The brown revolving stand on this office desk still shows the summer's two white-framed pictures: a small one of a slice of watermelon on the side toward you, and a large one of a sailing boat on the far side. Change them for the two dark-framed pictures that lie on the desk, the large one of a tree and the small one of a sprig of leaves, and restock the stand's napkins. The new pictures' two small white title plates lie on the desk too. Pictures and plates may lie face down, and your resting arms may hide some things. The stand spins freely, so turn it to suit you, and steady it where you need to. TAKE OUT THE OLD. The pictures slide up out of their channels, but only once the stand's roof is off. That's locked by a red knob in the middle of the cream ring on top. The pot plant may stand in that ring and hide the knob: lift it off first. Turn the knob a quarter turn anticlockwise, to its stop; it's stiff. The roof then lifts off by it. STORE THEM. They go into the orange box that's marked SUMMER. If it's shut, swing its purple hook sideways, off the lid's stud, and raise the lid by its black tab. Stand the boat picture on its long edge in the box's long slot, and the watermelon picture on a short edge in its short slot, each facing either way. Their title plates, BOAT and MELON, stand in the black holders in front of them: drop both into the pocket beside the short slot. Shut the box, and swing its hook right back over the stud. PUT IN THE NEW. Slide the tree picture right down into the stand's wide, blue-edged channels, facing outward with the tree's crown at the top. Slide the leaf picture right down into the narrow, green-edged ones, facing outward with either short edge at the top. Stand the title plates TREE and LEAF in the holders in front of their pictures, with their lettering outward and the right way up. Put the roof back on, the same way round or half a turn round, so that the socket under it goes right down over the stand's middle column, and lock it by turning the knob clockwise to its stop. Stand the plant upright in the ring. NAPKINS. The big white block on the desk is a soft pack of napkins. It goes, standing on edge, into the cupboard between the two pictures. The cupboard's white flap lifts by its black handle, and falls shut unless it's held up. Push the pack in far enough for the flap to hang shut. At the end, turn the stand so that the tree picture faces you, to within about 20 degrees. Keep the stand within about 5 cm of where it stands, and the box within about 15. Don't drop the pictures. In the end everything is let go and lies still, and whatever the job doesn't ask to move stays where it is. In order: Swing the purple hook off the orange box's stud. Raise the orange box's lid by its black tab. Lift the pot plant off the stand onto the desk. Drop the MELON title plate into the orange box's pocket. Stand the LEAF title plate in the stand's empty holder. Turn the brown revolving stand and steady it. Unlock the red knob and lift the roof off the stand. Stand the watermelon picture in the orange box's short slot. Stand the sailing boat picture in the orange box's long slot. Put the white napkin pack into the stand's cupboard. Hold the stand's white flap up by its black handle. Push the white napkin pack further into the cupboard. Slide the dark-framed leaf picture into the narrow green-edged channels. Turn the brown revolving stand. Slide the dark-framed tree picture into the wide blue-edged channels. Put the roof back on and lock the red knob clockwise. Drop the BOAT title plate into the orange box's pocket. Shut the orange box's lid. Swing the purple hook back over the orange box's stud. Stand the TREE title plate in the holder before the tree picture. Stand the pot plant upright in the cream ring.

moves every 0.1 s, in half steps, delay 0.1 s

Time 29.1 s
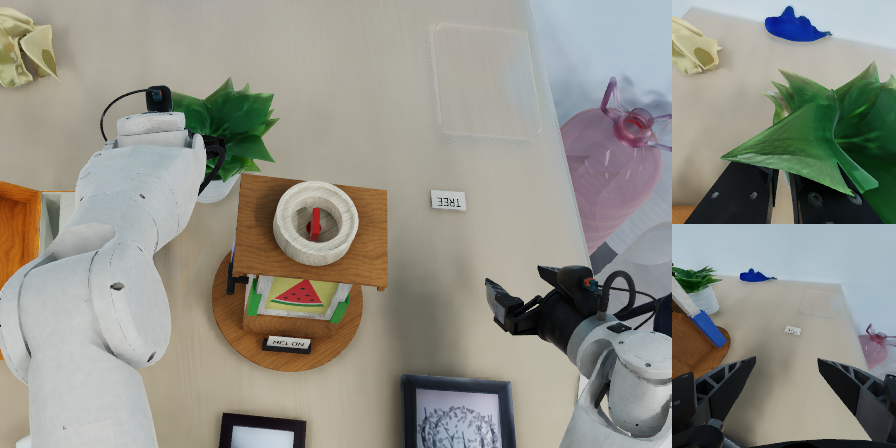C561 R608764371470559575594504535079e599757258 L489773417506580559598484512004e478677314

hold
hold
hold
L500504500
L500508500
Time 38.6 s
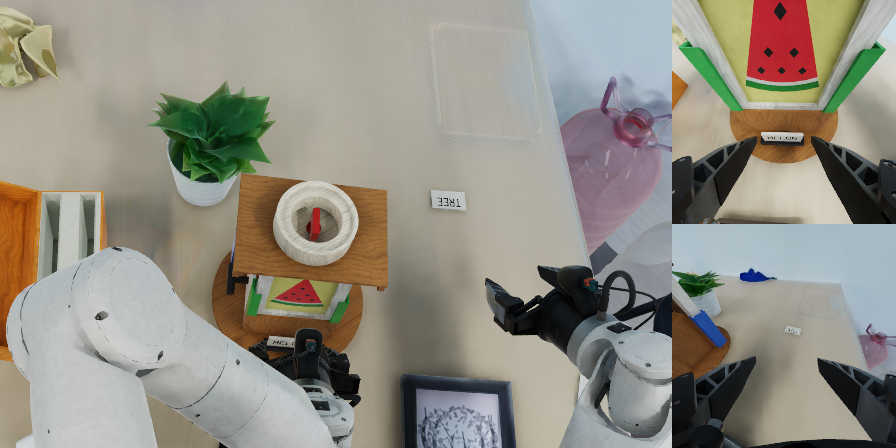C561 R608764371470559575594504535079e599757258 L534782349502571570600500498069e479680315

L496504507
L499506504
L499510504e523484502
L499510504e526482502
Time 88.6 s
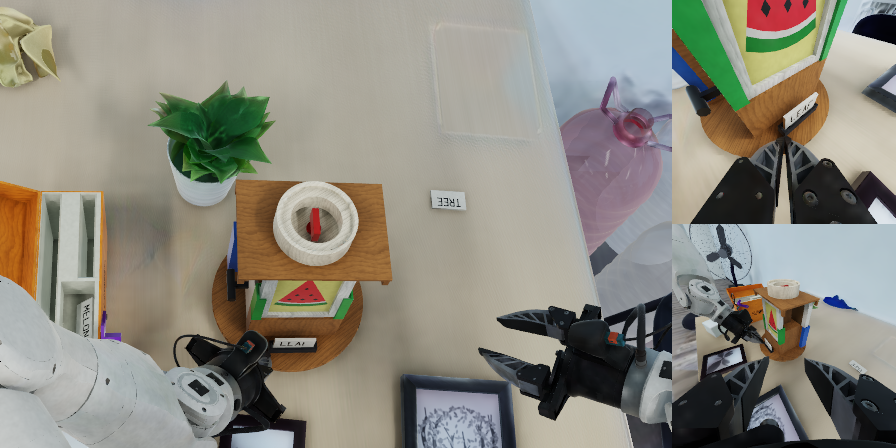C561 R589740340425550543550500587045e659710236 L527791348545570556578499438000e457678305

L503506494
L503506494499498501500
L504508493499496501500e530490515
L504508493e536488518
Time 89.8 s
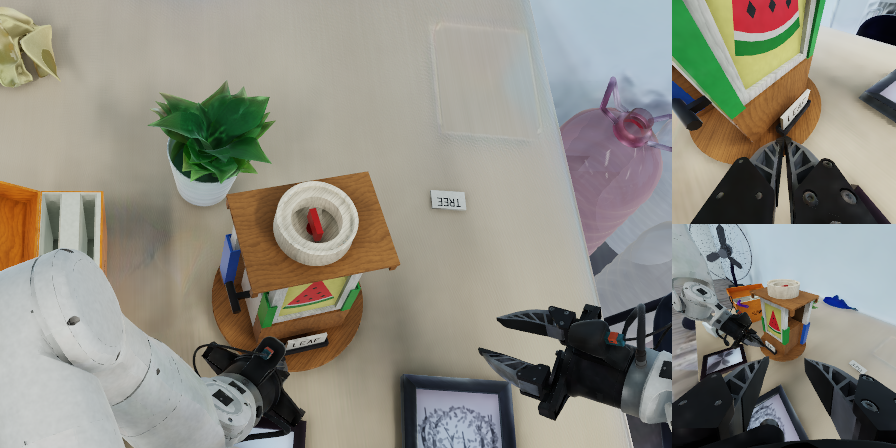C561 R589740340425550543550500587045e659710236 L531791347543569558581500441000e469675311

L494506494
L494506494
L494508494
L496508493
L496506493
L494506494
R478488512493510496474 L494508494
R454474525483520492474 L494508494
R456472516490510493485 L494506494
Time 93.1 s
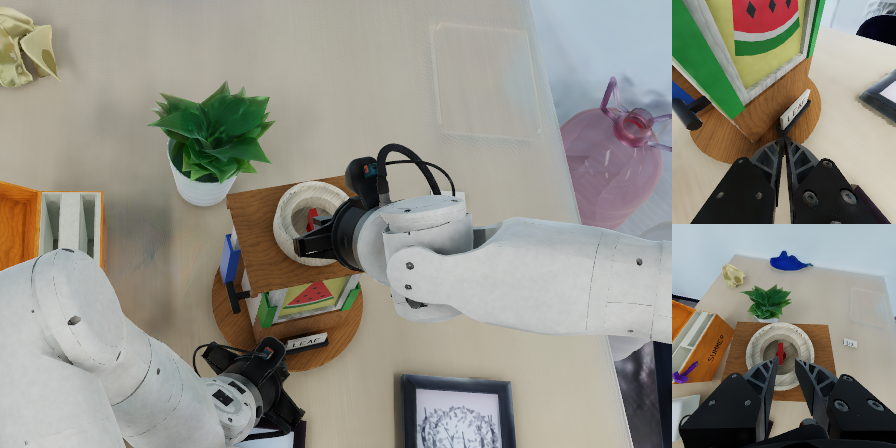C561 R538728367481582554595502531020e617643307 L531791347543569558581500441000e469675311

R486504503e493520519 L494506494
R489504503500502497500e498526520 L494506494
R490508502 L494506494
R493508502 L496506496
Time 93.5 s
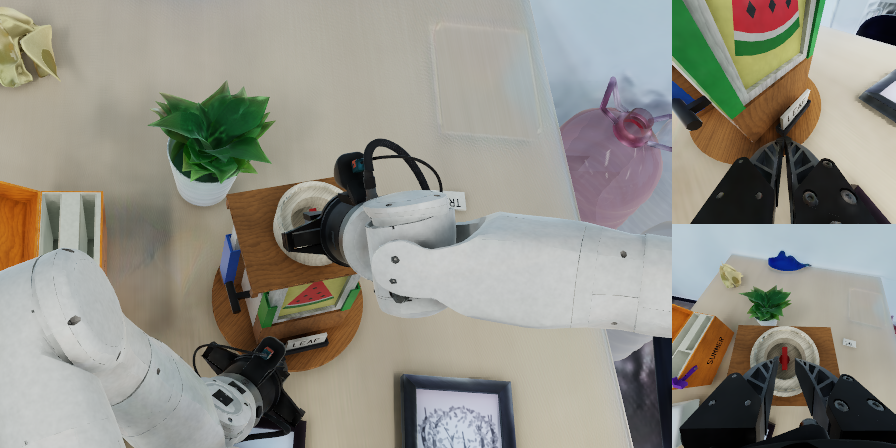C561 R536728368483582554596500529020e615646309 L531791347543569558581500441000e469675311

R496504499 L494506494
Re502510507 L494506494
Re503510506 L496506496
R500504497 L494506494
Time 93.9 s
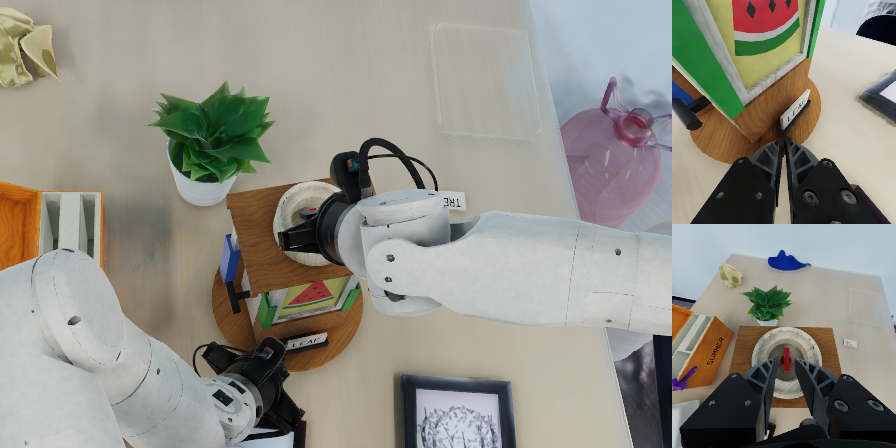C561 R535728368484582554596500529020e614647310 L531791347543569558581500441000e469675311

L494506494
L496506496
L494506494
L494506494
R499512510 L494506494
R497520517500502500500 L494506494
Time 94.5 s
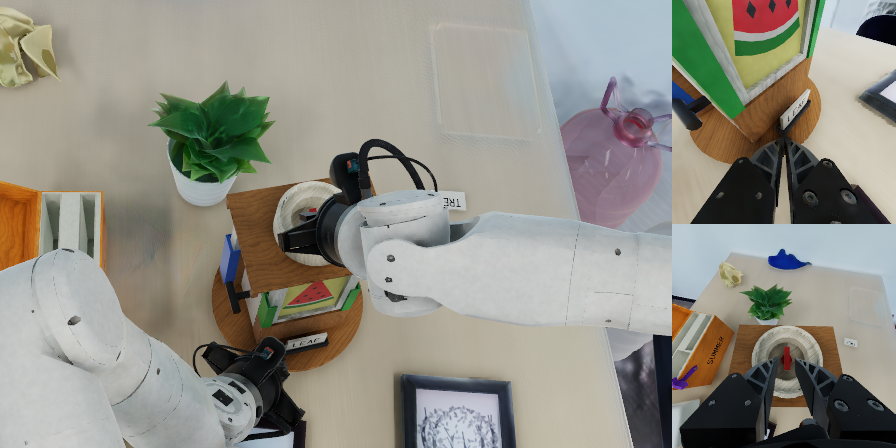C561 R535729368483583554596500529020e615648311 L531791347543569558581500441000e469675311

R497524514 L494506494
R496520510e497526517 L496506496
R497516509e502528516 L494506494
R499516507 L494506494
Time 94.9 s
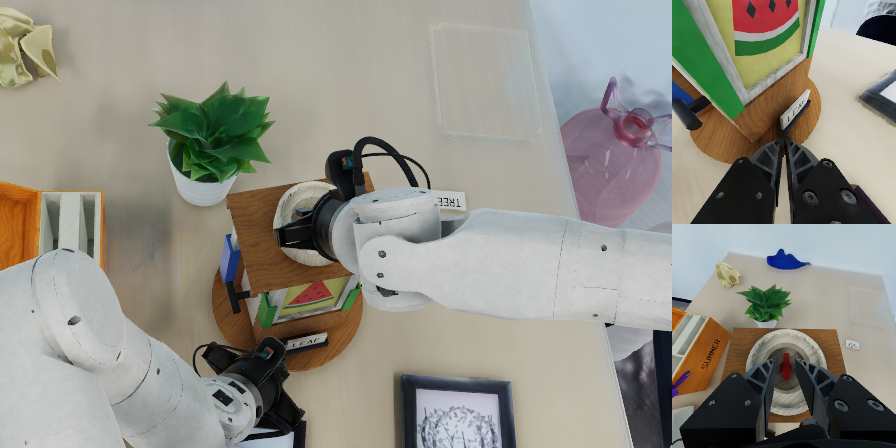C561 R534732371484582554596500529020e614651313 L531791347543569558581500441000e469675311

R499514507 L494506494
R499510507 L494506494
R499510507 L496506496
R499510507e502520510 L496506496
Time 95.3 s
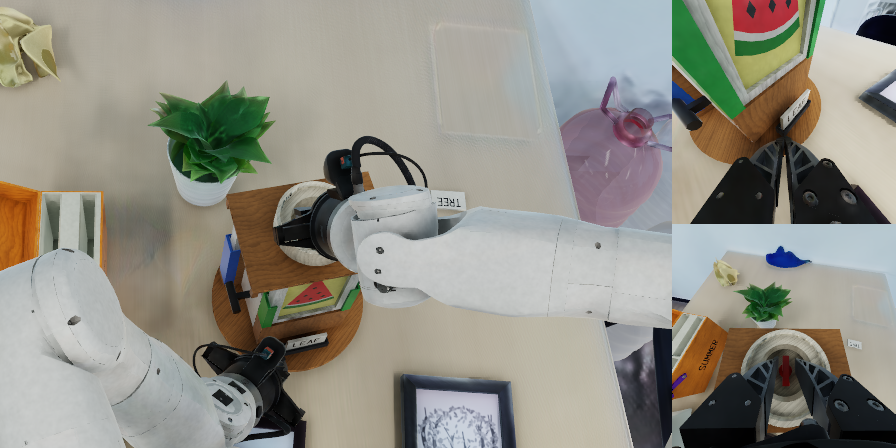C561 R534734372484583554596500528020e614653315 L531791347543569558581500441000e469675311

R497508503e502520510 L494506494
R500508500 L494506494
L494506494
L494506494
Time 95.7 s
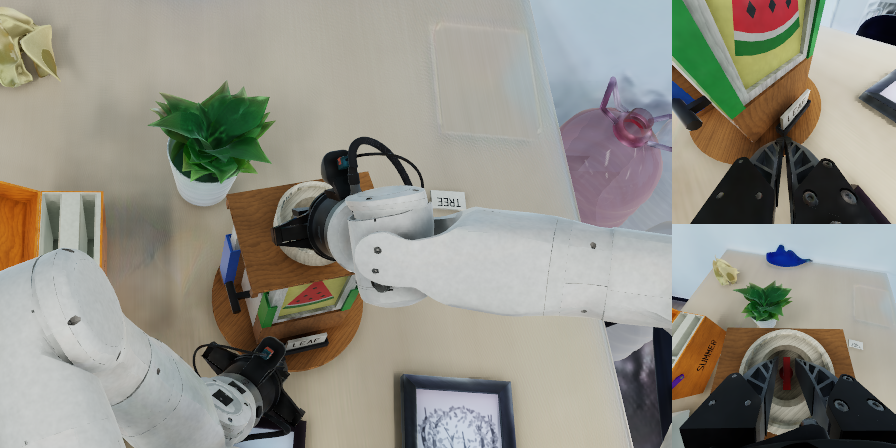C561 R534736373484583554596500529020e614656316 L531791347543569558581500441000e469675311

L496506496
L496506496
L494506494
L494506494
L494506494
R500500500500502500479 L494506494
R500500500500502500479 L496506496
R499500499500500500492 L494506494
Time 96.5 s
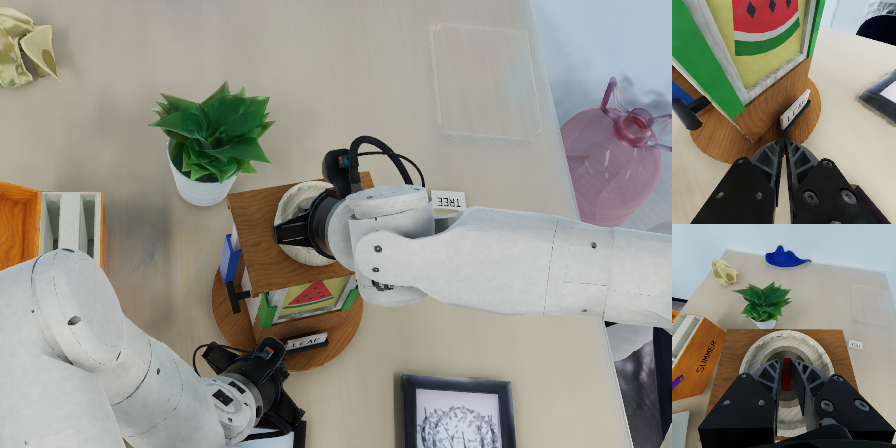C561 R534736373484583554596500528008e614656316 L531791347543569558581500441000e469675311

R500500500500500500493 L494506494
R500500500500500500493 L496506496
R500500500500500500493 L496506496
L494506494
L494506494
L496506496
L496506496
L496506493
L496506493
L496506496
L496506496
R499500499500484500493 L494506494
R499500499500468500493 L494506494
R501500499499464501493 L496506496
R501500499499464501493 L496506496
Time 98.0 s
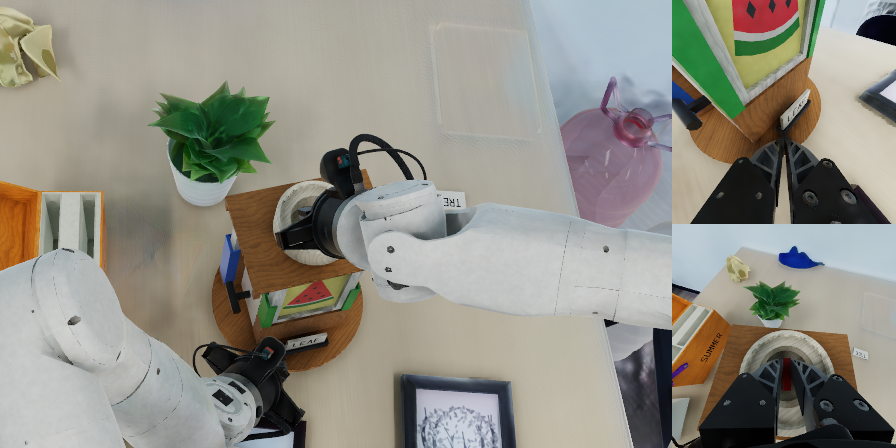C561 R533736373476583551590500543008e617656315 L531791347543569558581500441000e469675311

R501500499500464500493 L494506494
R503500500500464500493 L494506494
R503500500499464501493 L496506496
R503500500499466501493 L496506496
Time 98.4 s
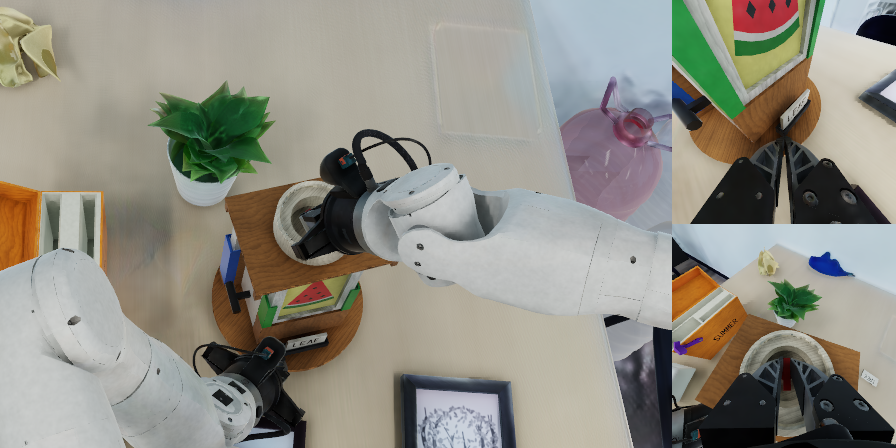C561 R533736372463583542575499566008e623658313 L531791347543569558581500441000e469675311

R504500501499466501493 L494506494
R504500501499464501493 L494506494
R504500501500464500493 L496506496
R504500501500466500493 L496506496
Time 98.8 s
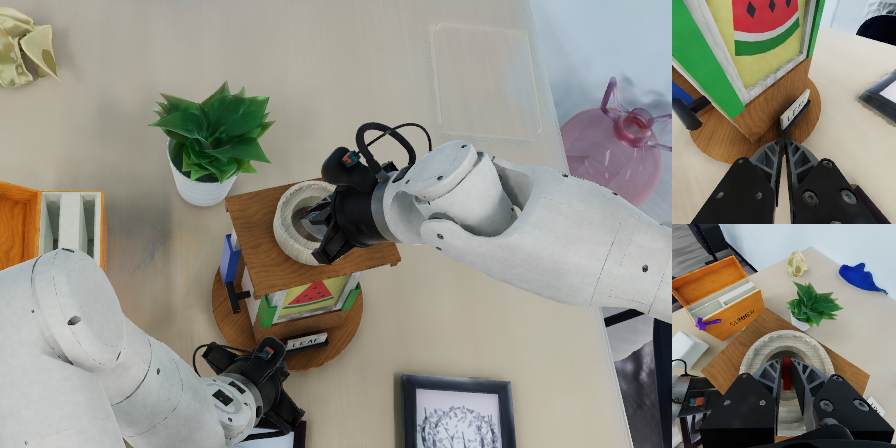C561 R533736372452583530553500585008e626660312 L531791347543569558581500441000e469675311

R504500501499466499493 L494506494
R504500501499466499493 L494506494
R503500503500464500493 L494506494
R503500503500464500493 L494506494
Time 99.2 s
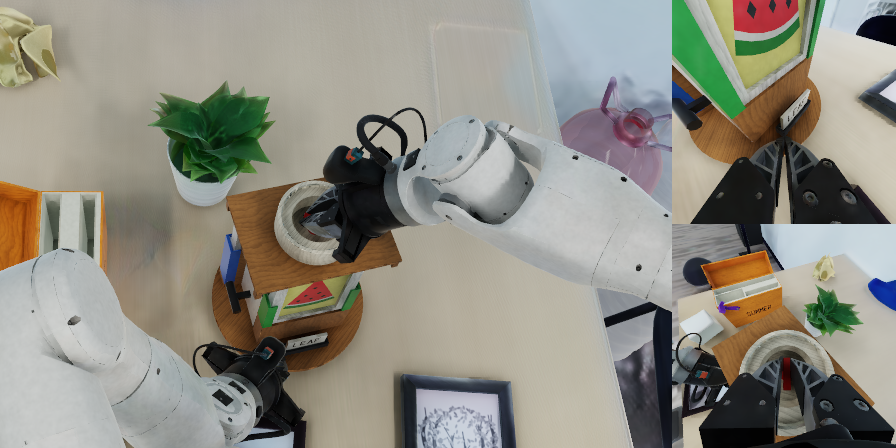C561 R533735371446583516529500596008e625660313 L531791347543569558581500441000e469675311

R503500503501464499493 L494506494
R503500503501464499493 L494508494
R501502504501464499493 L494508494
R501502504501466499493 L494506494
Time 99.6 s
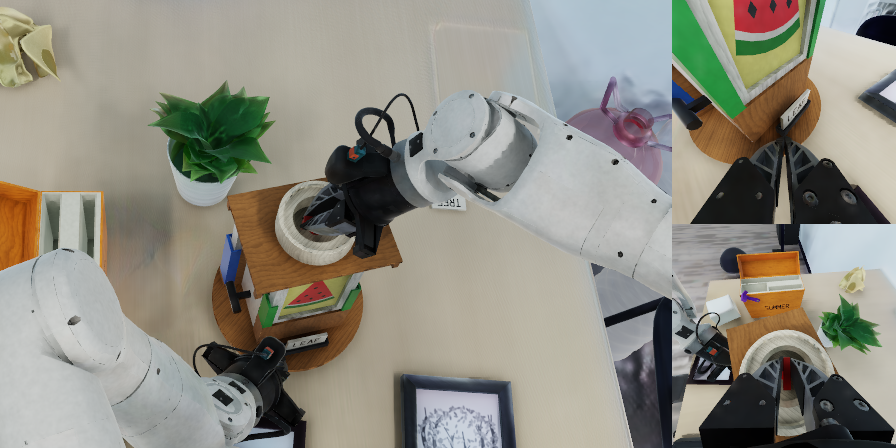C561 R533735371443582500501500600008e620660315 L531791347543569558581500441000e469675311

R503502506501464499493 L494506494
R503502506501464499493 L494506494
R502502507501464499493 L494508494
R503502506501464499493 L494508494
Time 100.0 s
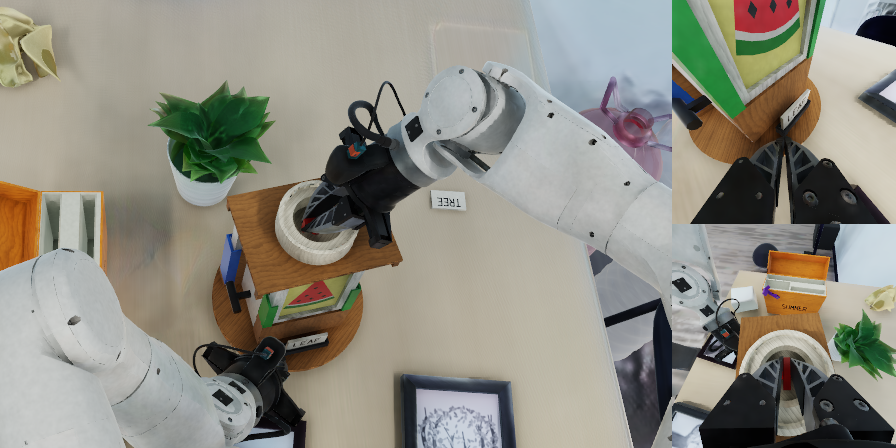C561 R533735370445582485473500596008e613662318 L531791347543569558581500441000e469675311

R502502507501482499493 L494508494
R500502508 L493508496
R504500507 L493506496
R504500507 L493506496
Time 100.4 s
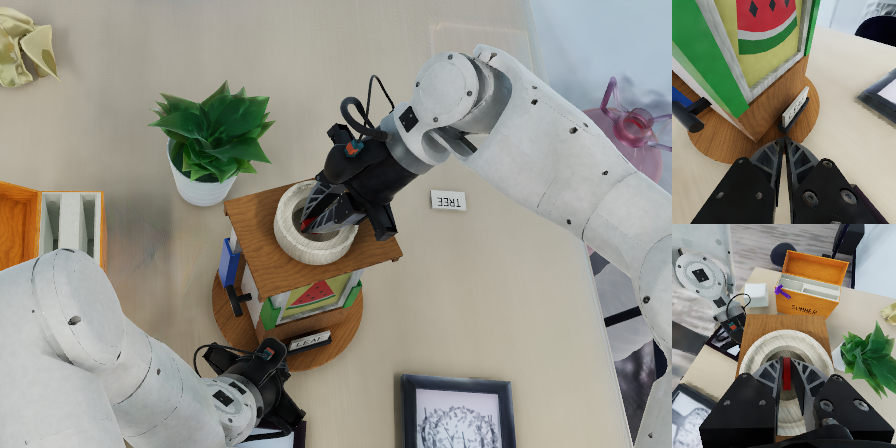C561 R533735370448583478461500592008e609663320 L532791347543569558580499441000e469675311

R504500507 L491506497
R504500507 L493506496
R504500507 L493506496
R504500507 L493506496
R504480507 L493506496
R504458507 L493506496
R503442508 L493506496
R500438508 L494506497
R496460504 L493506496
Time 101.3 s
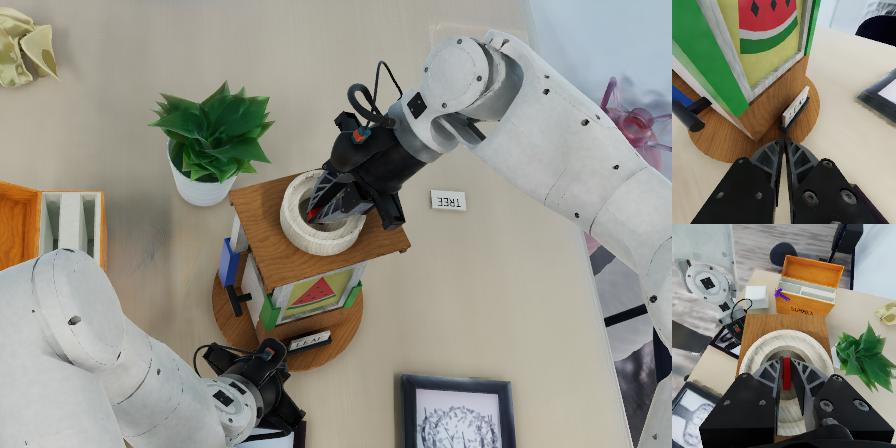C561 R534729371449583478462501593008e609661319 L532791347543569558581500441000e469675311

R494482503 L493506496
R497494500 L494506497
R497496500 L494506497
R497496500 L493506496
L493506496
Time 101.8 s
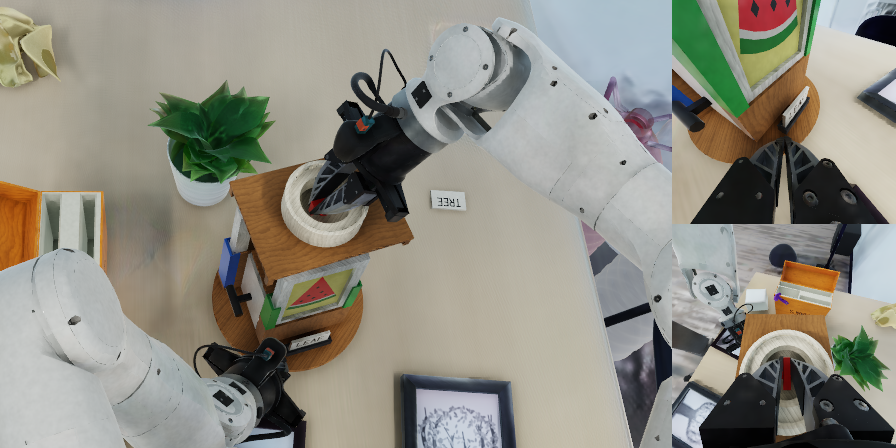C561 R533726371448583479462500593008e609659319 L532791347543569558581500441000e469675311

L494506497
L494506497
L493506496
R521500515501510501493e515496495 L493506496
R579502551506534506493e558488478 L494506497
R653506586507564510493e605482454 L494506497
R701510591506580514493e630486434 L493506496
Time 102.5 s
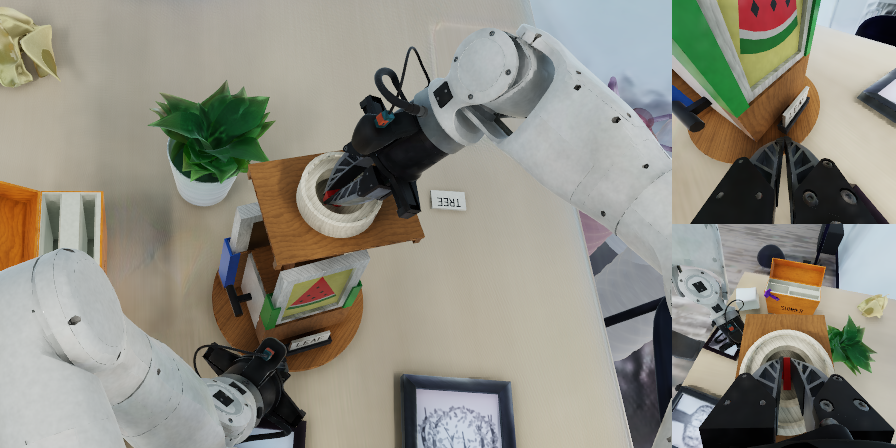C561 R542726377444582490478497597008e615658316 L532791347543569558581500441000e469675311

R695514566505576515493e622496429 L493506496
R638512533502552513493e585502443 L494506497
R560502507500522508493e539502471 L494506497
R514496500 L493506496
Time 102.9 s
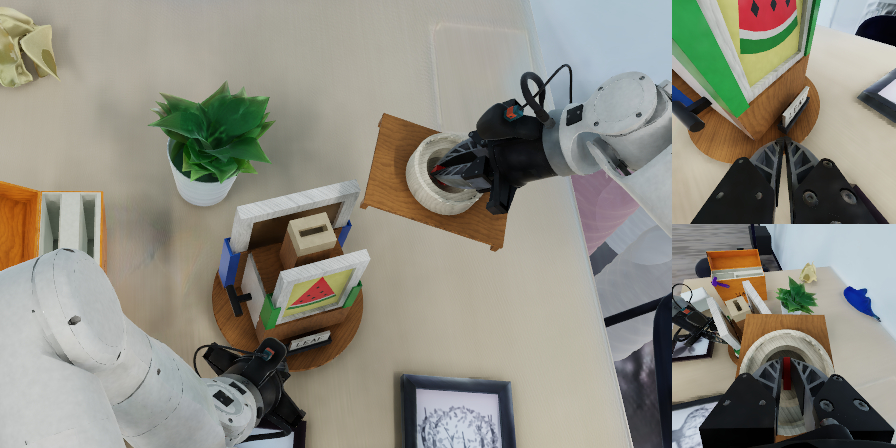C561 R573730389439577518521495598008e634657306 L532791347543569558581500441000e469675311

L493506496
L494506497
L494506497
L493506496
L493506496
L494506497
L494506497
R520532511497508500493e501512504 L493506496
R577616533492532503493e506544517 L493506496
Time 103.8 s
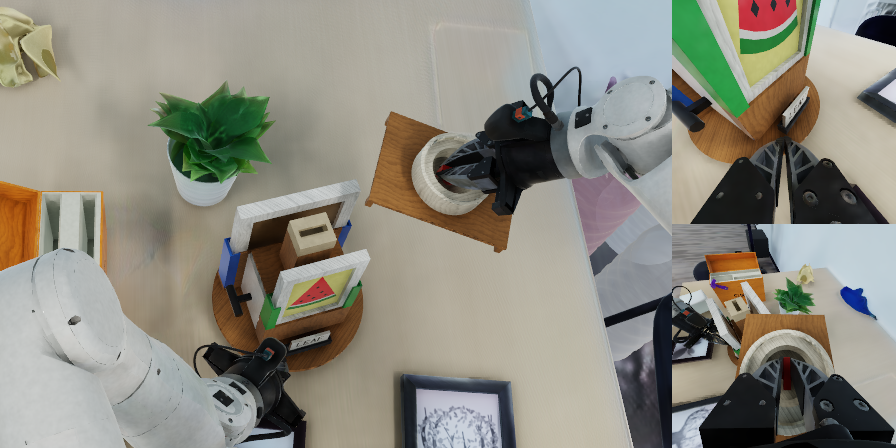C561 R575730389438576519523495597008e635658305 L532791347543569558581500441000e469675311

R656718540484560502493e515582525 L494506497
R622670512483542497493e512562517 L494506497
R644682486483544492493e512568514 L493506496
R675690489493554487493e512576511 L493506496
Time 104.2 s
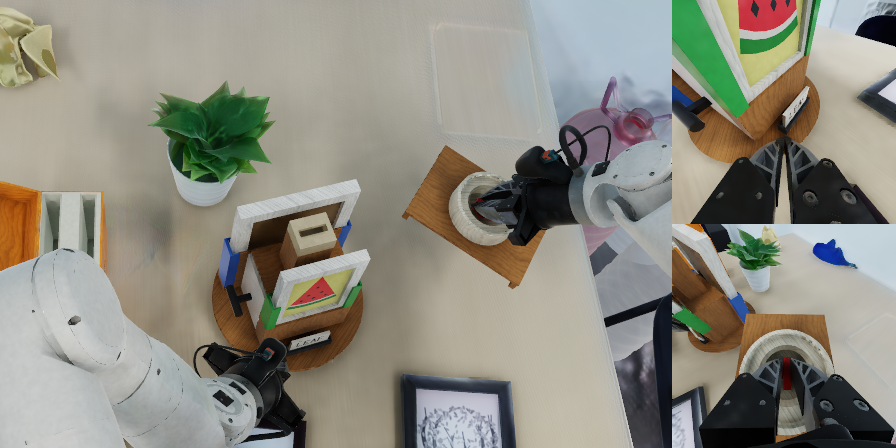C561 R598760396446577533552501585008e637668308 L532791347543569558581500441000e469675311

R639656465487536485493e511558505 L494506497
R574588466491518492493e507534501 L494506497
R528530494500508497493e501514501 L493506496
R518522490 L493506496
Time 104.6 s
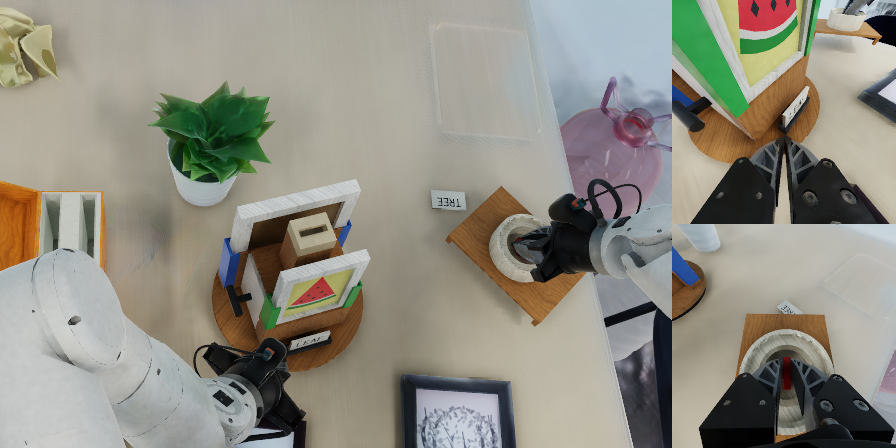C561 R621783393460582540570500571008e639677309 L532791347543569558581500441000e469675311

R501504499 L494506497
L494506497
L493506496
L493506496
L494506497
L494506497
L493506496
R497504500 L493506496
R497508500499500499493 L494506497
R499512501 L494506497
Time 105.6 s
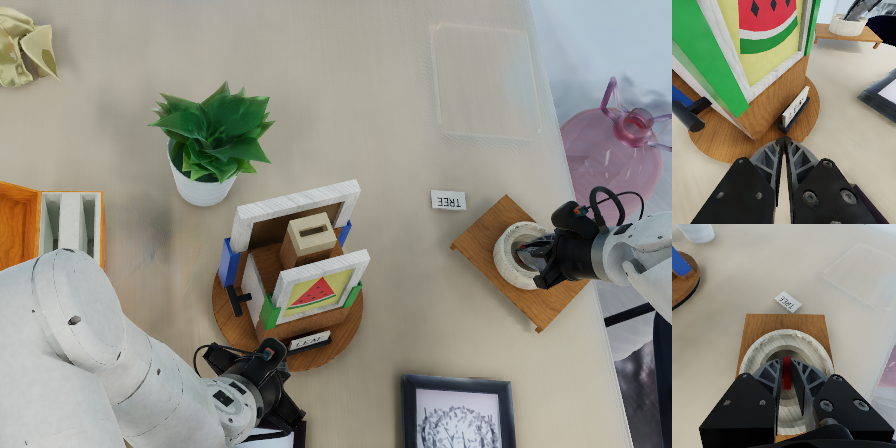C561 R622786392461583540571500571008e639678309 L532791347543569558581500441000e469675311

R499512501 L493506496
R499514499499500499493 L493506496
R499508499e486498512 L494506497
R499506501e485496510 L494506497
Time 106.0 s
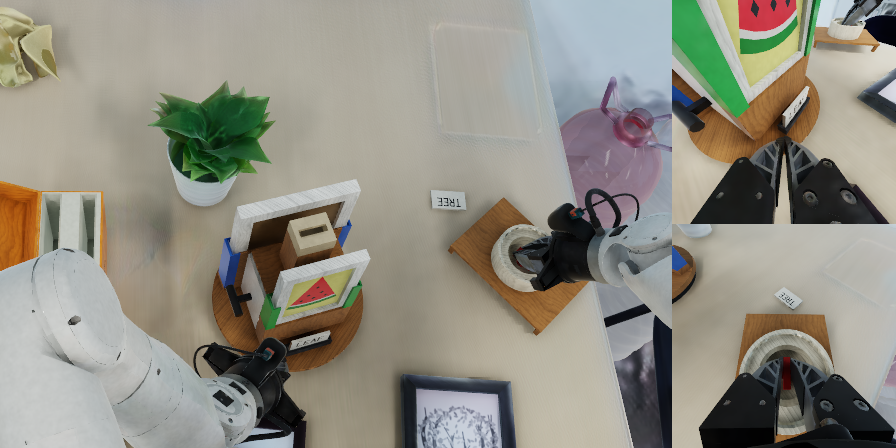C561 R622788392461583539571500571008e638680310 L532791347543569558581500441000e469675311

R497502503 L493506496
R497502503 L493506496
R501508499 L494506497
R500506500 L494506497
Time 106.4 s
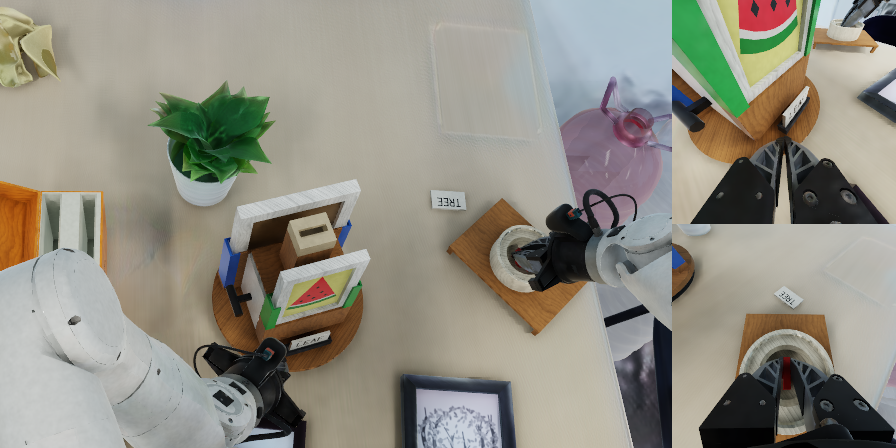C561 R622789392461584539571500571008e636679311 L532791347543569558581500441000e469675311

L493506496
L493506496
L494506497
L494506497
L493506496
L493506496
L494506497
R501500499500500500514 L494506497
R501500499500500500513 L493506496
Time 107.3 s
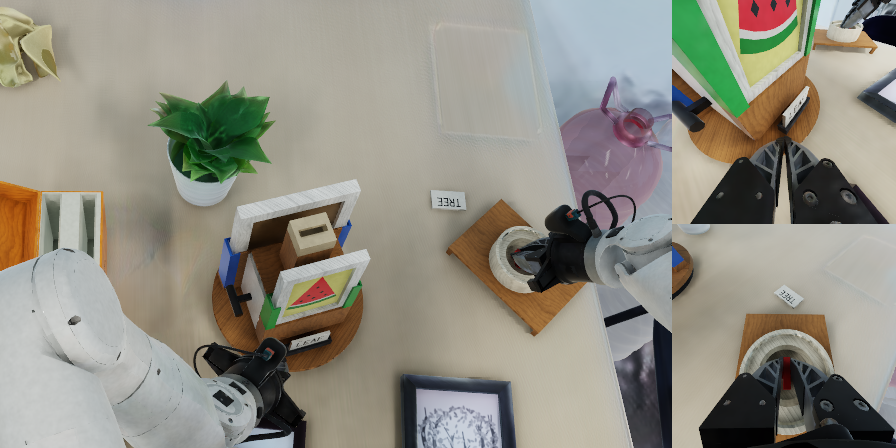C561 R622789392461584539571500571008e636680311 L532791347543569558581500441000e469675311

R500500500500500500510 L493506496
L494506497
L494506497
L493506496
L493506496
L494506497
L494506497
L493506496
L493506496
L494506497
L494506497
L493506496
L493506496
L504506496497496503500
L514506494497492503500
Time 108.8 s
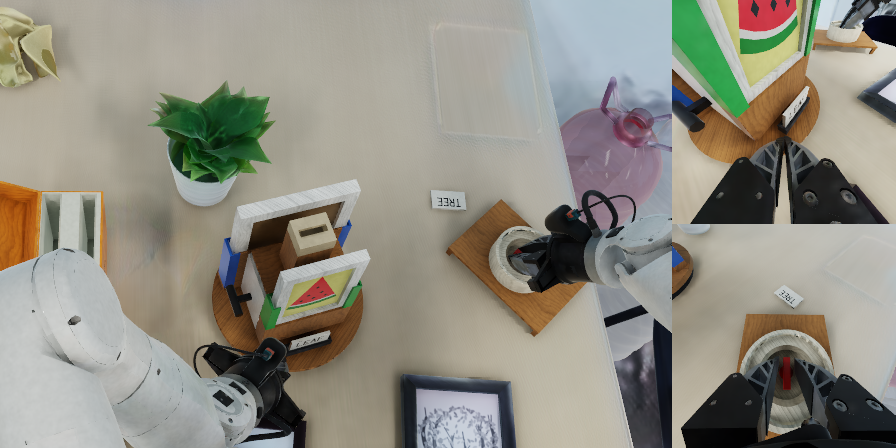C561 R622789392461584539571500571019e636680311 L532791347542570558581500441000e470675311

L523506497499492501500
L523506497499494501500e541502515
L520506497499494501500e545498513
L514506497
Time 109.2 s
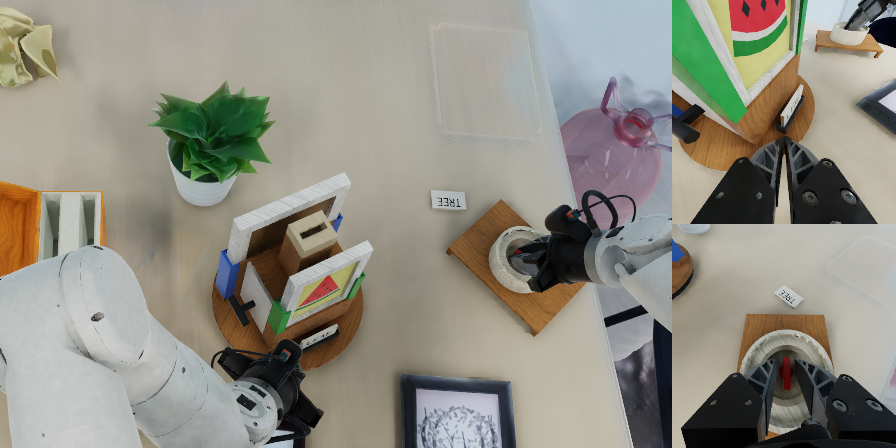C561 R622789392461584539571500571019e636680311 L536791347539570560584499446000e474676313

L511506500499496501500
L511506500499494501500
L511506500e537498508
L511506500499496501500e541494506
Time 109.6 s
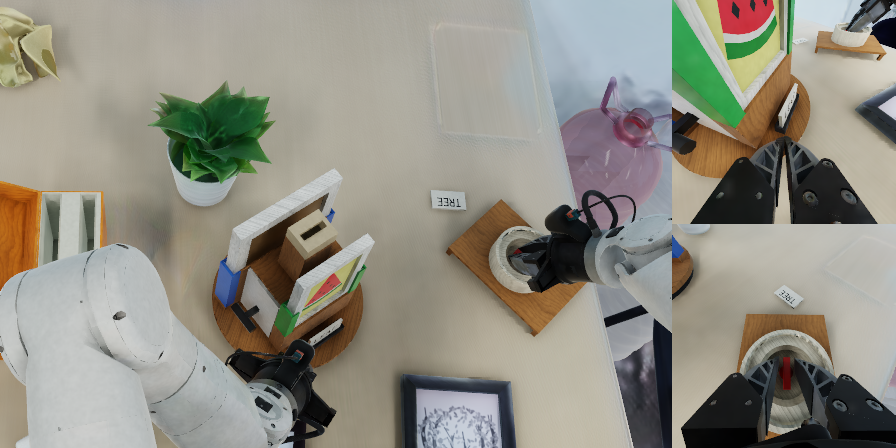C561 R622789392461584539571500571019e636680311 L540791347537570561586499449000e479676314

L508506500
L504506499500496503500
L503506497
L504506499e528494502
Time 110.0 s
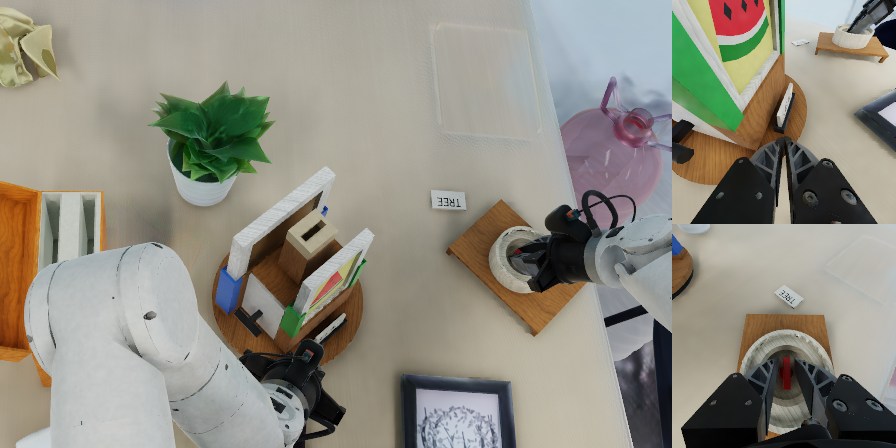C561 R622789392461584539571500571019e636680311 L542791348536570562587500450000e484675315

L506506500497498500500e531492502
L503506500497498503500
L503506500
L503506500500498503500
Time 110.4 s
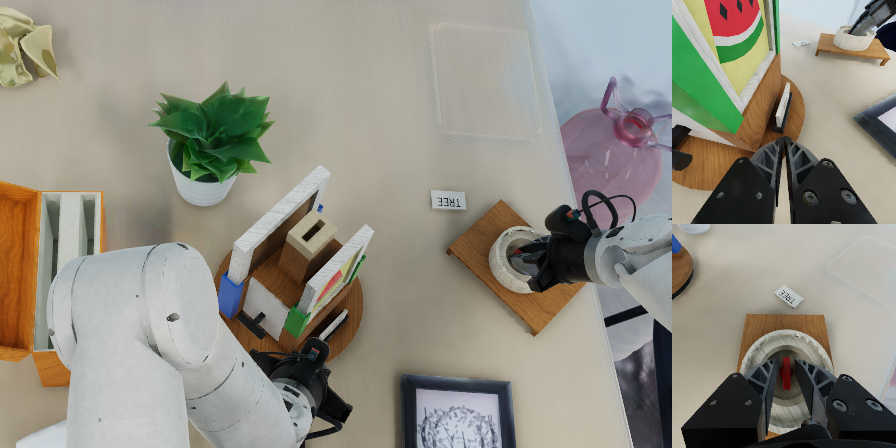C561 R622789392461584539571500571019e636680311 L544791349535570563588499452000e488674315

L503506500499496501500e527498501
L503506500e530494501
L503506500
L503506500500498503500
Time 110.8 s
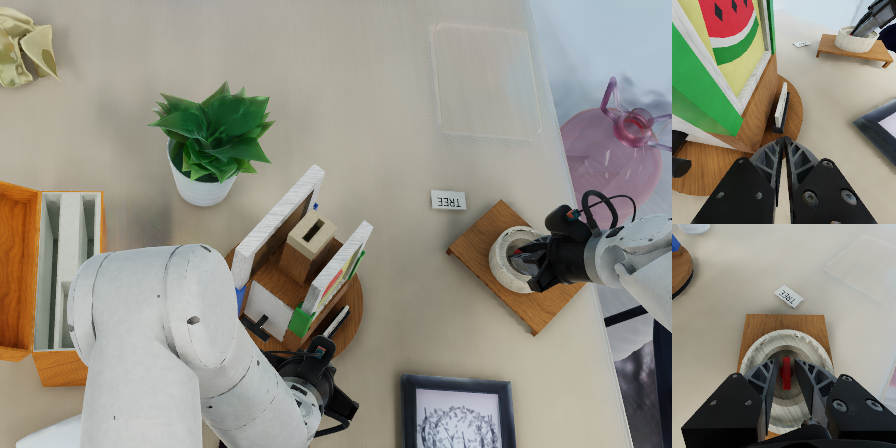C561 R622789392461584539571500571019e636680311 L545791349534570563589499454000e492674316

L503506500
L501506499
L499506496e517496500
L496506496e514496500
